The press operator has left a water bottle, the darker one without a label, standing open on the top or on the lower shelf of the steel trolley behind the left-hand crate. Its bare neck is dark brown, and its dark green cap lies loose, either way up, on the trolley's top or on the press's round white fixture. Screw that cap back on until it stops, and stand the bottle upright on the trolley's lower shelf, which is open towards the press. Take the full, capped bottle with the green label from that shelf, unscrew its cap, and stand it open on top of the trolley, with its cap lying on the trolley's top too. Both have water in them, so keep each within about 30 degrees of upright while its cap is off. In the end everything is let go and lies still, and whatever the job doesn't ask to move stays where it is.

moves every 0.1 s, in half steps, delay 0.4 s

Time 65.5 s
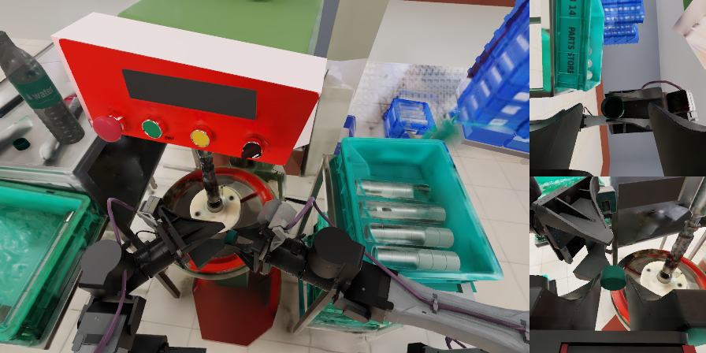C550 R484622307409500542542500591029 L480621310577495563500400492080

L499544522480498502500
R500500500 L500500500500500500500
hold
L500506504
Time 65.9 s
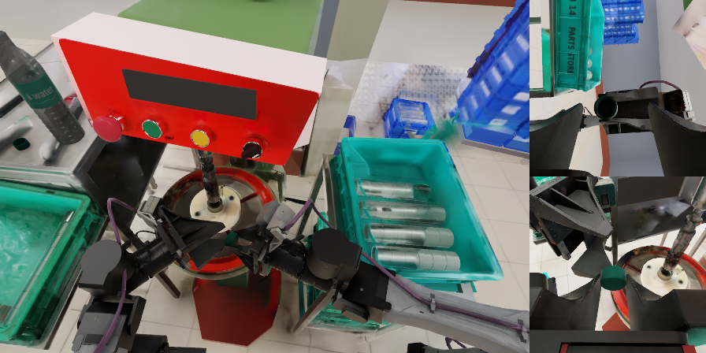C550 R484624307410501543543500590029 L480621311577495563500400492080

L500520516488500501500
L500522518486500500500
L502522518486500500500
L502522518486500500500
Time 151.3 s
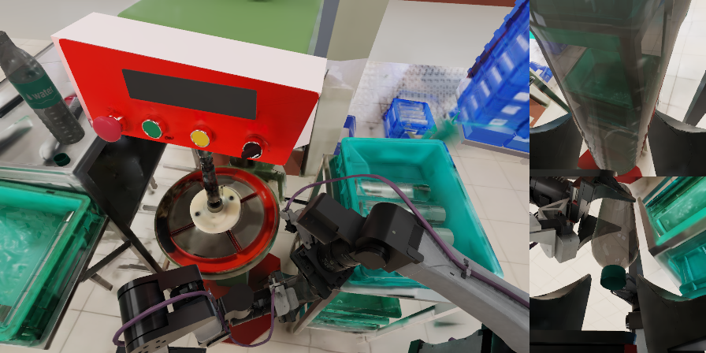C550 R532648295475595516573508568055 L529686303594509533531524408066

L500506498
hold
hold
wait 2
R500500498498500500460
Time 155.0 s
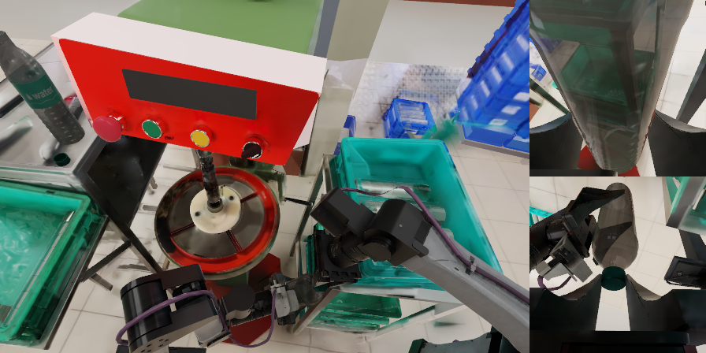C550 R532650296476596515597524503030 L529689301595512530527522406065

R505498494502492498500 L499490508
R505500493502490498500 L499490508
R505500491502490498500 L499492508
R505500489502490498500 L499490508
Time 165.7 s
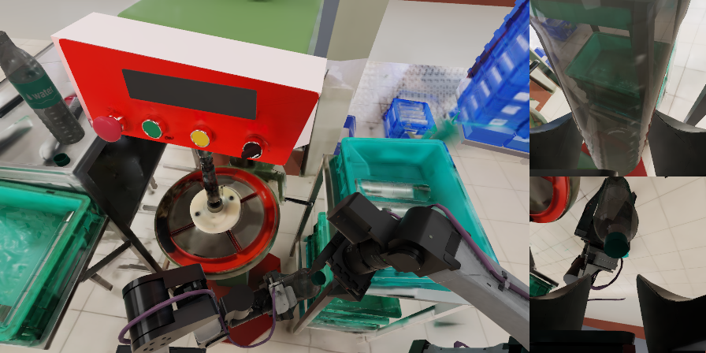C550 R532645294475595517571530437055 L525691306590515540536525410065

R547476463513482512500 L529464471501522488490
R557486456515480514500 L522456482502518484490
R555502456513478512500 L515448494502516482490
R534520468508478503500 L501434512503508478490
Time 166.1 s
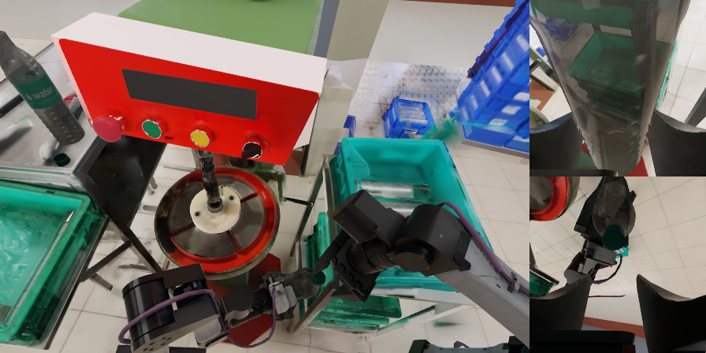C550 R533641293474595517570531436055 L525692306590516541537525410065

R517528478506476497500 L491420523503504472490
R508534483503476492500 L491412525503504470490
R505534489503478490500 L489412525503504470490
R501534490503478490500 L489412525503506470490
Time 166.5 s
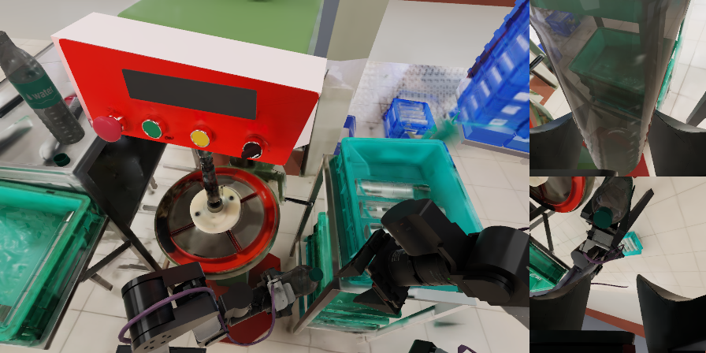C550 R543633288462589526564545438055 L523692309588517544540525412065

R501534492501478490500 L487414527503506470490
R499536492501478488500 L503428506503514474490
R499534492501478488500 L504428502503514476490
R499534492501480488500 L497426508503512476490
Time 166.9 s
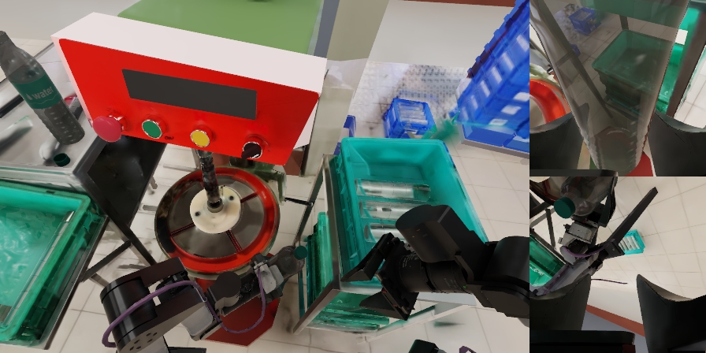C550 R544633287460587527563548439055 L515686319582511556553523418065

R499534492501480488500 L484416520505506472490
R499534492501480488500 L501424506507512475490
R499534492501480488500 L500430504506512479490
R499534492501480488500 L491430507506510479490
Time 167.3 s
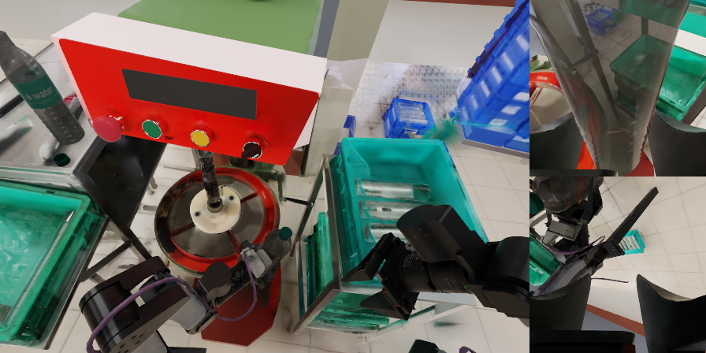C550 R545633287459587527563548439055 L507682327576507565563520425065

R499528492503480490500 L476420519509504477490
R499518494503484492500 L495426506510510479490
R498512496502488496500 L496430502510510481490
R498508496502490496500 L487432507510508481490
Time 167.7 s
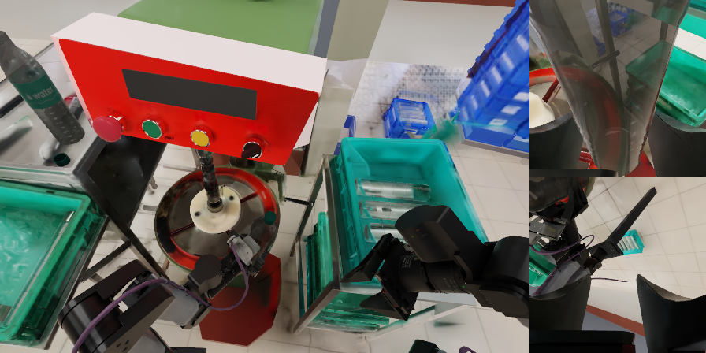C550 R545634287460588526564547439055 L499678334568504573572516432065

R498508496502490496500 L470426517512502479490
R498508496502490496500 L489432505512508481490
R498506496500492498500 L490438501510508483490
R498506496500492498500 L481438504510504485490
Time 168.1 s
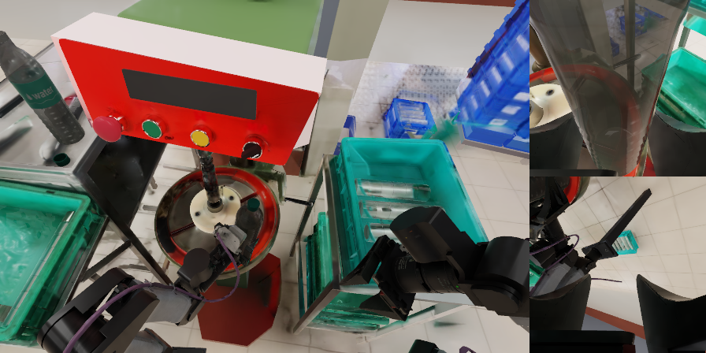C550 R545636287461589525567546442055 L490674340559501581580513441065

R498506496500492498500 L464434514512498483490
R498506496502492496500 L487436507514506485490
R498506496500492496500 L485440506514504485490
R498506496500492496500 L477442509514500487490
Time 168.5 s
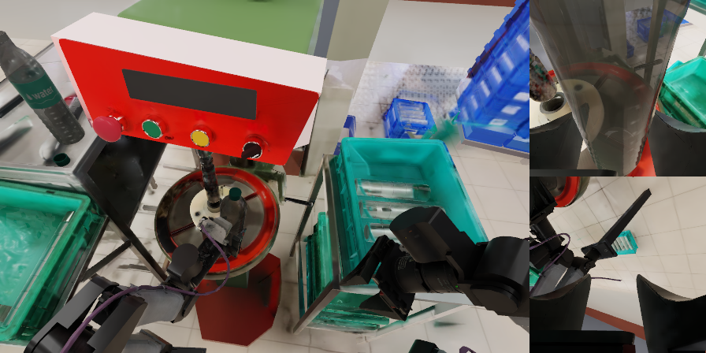C550 R545636287461589525568546442055 L480671345549499587587510451065

R498506496500492498500 L464438516514496485490
R498506496502492498500 L458440519514492487490
R498506496502492498500 L457440523516490488490
R500506496502492498500 L463436524517492488490
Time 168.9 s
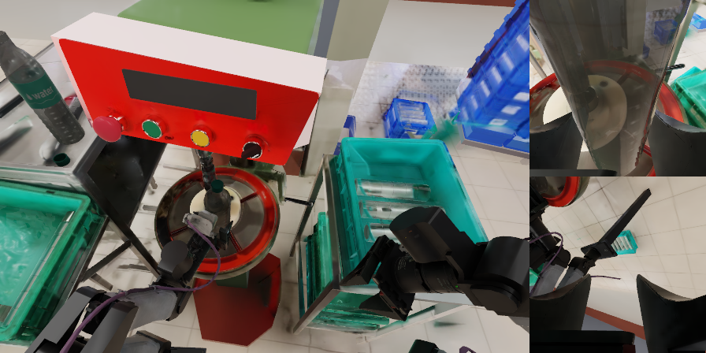C550 R545636286461589525568546443055 L470669349538498593592508463065

R500506496502492498500 L462436530517490488490
R500504496502492498500 L461438538517490488490
R500504496502494498500 L465438542519490490490
R500504496502494498500 L464434548521490492490
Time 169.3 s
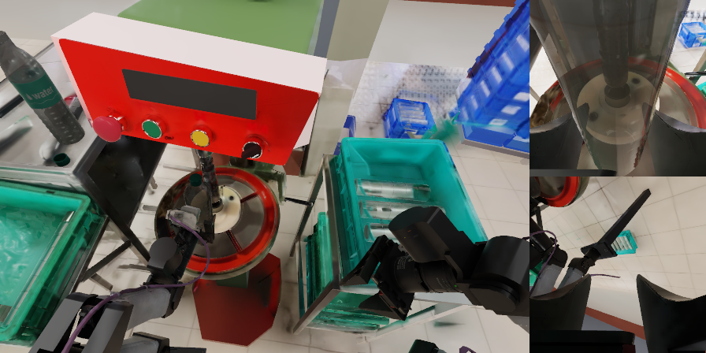C550 R545636287461589525568546443055 L456669352521499598598506479065

R500504496502494498500 L462438552521488492490
R498504496502494498500 L464436554523490495490
R498504496500494498500 L463438558523490495490
R498504496500494498500 L463442562523488497490
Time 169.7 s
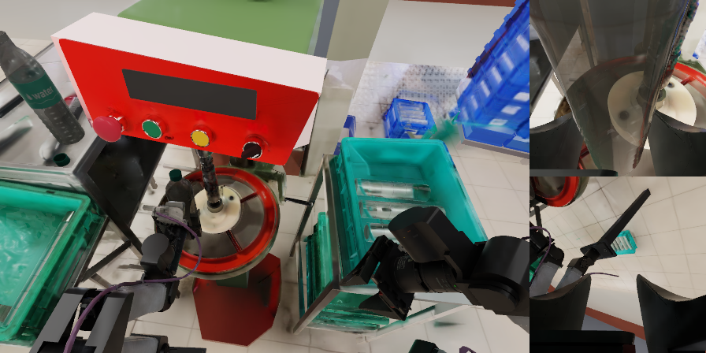C550 R545636287461589525568545443055 L443670356503499600600504497065

R500504496500494498500 L462442564522488499490
R500504496502494498500 L460446566522488501490
R500504496502494498500 L458448570522488503490
R500504496 L458450572522488504490
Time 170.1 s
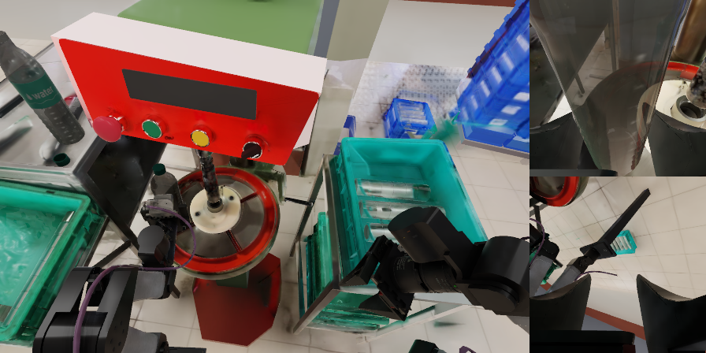C550 R545636286461589525568545443055 L431671361486499599599504514065

R500502496500494498500 L481446558520498504490
R500502496500494498500 L481448558519498506490
L475450564521496506490
L461458574519492506490
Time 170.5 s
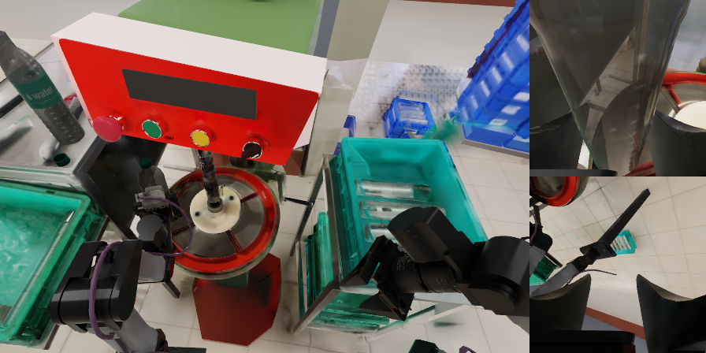C550 R545636286461589524569545443055 L419673368468498595595504532065

L479456560517500506490
L477454560520500504490
L471456563520500502490
L462460568520498502490
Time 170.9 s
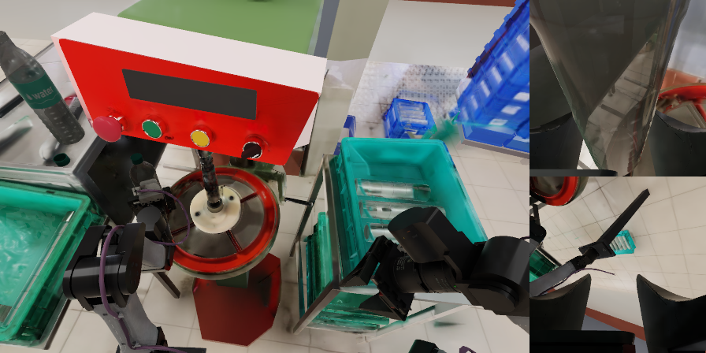C550 R545637286461589524569545444055 L409676374456497590590506544065

L475456560520502502490
L483454556520506502490
L489454557520508502490
L491454557520508502490
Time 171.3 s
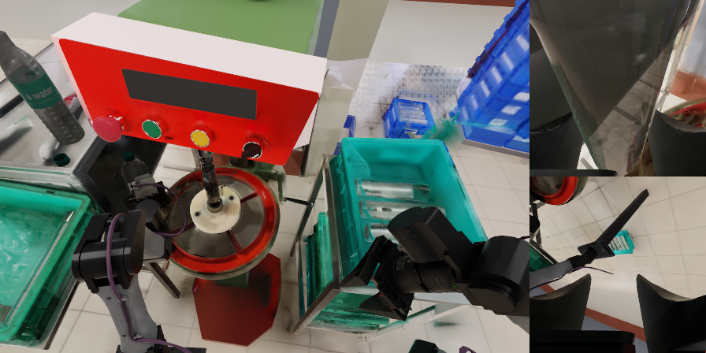C550 R545637286462589524570545445055 L400679378445498584583507555065

L498454554520510502490
L502450553518512502490
L506448551518514502490
L508446551520516502490
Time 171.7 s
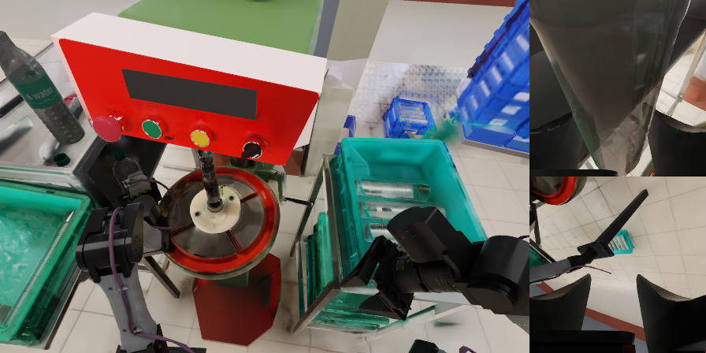C550 R545637286462589524570545445055 L392682381438497578578507562065

L510448551520516502490
L510450551518516502490
L510452551518516502490
L515450548518518502490
